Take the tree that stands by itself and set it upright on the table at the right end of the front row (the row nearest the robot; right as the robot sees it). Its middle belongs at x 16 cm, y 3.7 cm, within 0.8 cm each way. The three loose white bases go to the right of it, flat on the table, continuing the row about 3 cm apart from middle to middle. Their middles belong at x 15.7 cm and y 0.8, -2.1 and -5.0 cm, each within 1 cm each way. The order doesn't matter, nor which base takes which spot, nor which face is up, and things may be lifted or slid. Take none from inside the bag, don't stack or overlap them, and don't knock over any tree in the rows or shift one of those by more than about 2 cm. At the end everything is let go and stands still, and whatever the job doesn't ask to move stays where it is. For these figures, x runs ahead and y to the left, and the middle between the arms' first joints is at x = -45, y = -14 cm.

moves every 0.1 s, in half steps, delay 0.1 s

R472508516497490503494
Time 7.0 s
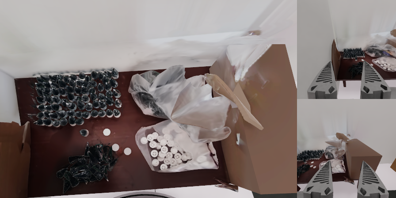C578 R565658209501536593600500499119e546609048 L430658203494537593600502506119e437602041

R442516532495482505494
R410518554494472511488
R389520566491466514488
R384520573489464512488
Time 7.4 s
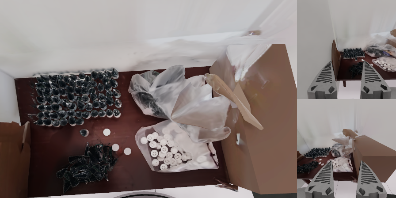C578 R548664217482542589598508516102e551624059 L430658203494537593600502506119e437602041

R379522576487464512488
R377524577486466507488
R377522577487468503488
R382520572488470499488
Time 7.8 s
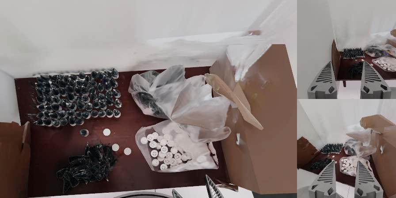C578 R526671228461550577592517535084e557644082 L430658203494537593600502506119e437602041

R384520571489472495488
R389522568488476491488
R393522567488480487488
R396520565491482484488
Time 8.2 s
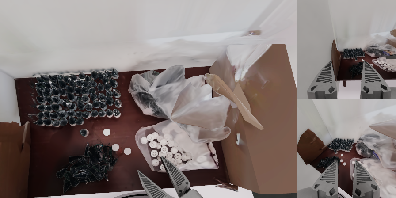C578 R497679240448560561583519552061e558654119 L430658203494537593600502506119e437602041

R402526563492482480488
R402534565494484472488e509468672
R410528573496486471488
R413518571498488473488
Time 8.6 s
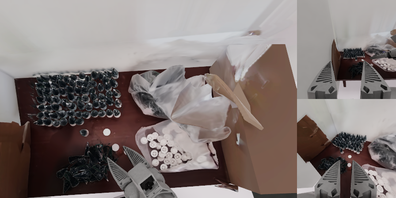C578 R476687249452572550579510561040e556649147 L430658203494537593600502506119e437602041

R399516558495486474488
R411510550496488479492
R425504541498490483500
R449502528499492487500e469450559
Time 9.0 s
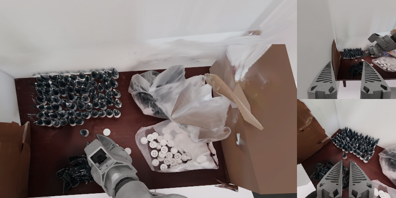C578 R458693257460581543574501568027e545639166 L430658203494537593600502506119e437602041

R467496519501496494500e490462545
R493492523
R501494513
R501498504
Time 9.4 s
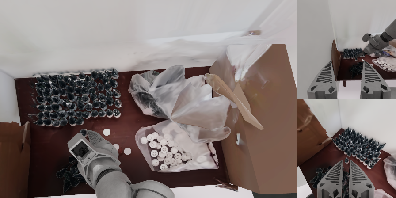C578 R454693259461582542572499569027e542634172 L430658203494537593600502506119e437602041

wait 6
R494518507
R491534512
R493534515
R495522511500500498500e510486519
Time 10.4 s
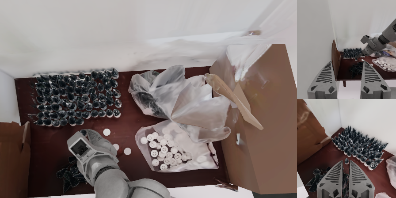C578 R452698260461582542572499569027e542633173 L430658203494537593600502506119e437602041

R494518509e510484521
R501510523
R497510514
R494510507
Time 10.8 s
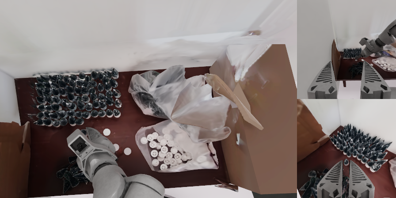C578 R452701262462582542572498569027e543632175 L430658203494537593600502506119e437602041

R493504505
R495502503500500502495
R496502501500500502495e508492512
R498502502500498500495e508492510
